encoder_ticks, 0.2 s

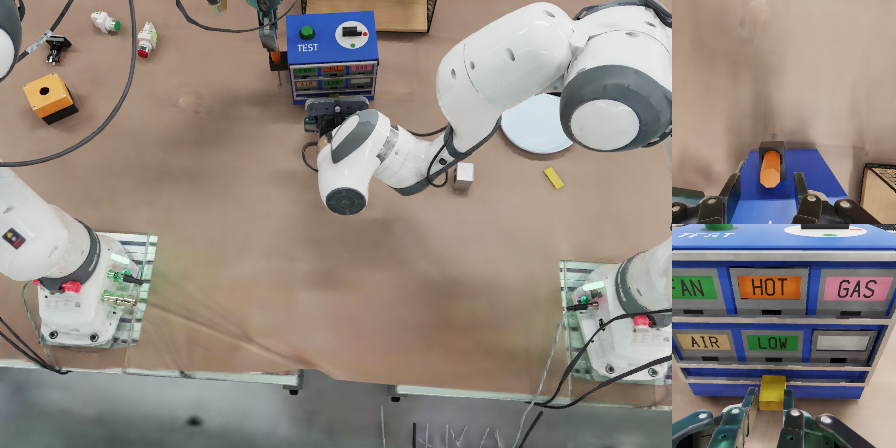R joints 51 43 20 -107 -105 119 142, 386 60 42, 86 9 -51, 11 -99 0, 23. L joints -36 8 -1 -122 -1 132 -132, 450 187 186, 0 0 -100, 99 11 0, 43. Camera -250 19 1061, 34 2 -94, 6 -100 0
2630,2542,2280,833,851,3404,3663,23,1636,2144,2042,657,2036,3546,545,43

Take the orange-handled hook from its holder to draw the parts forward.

2630,2542,2280,833,851,3404,3663,0,1636,2175,2042,643,2036,3589,543,44
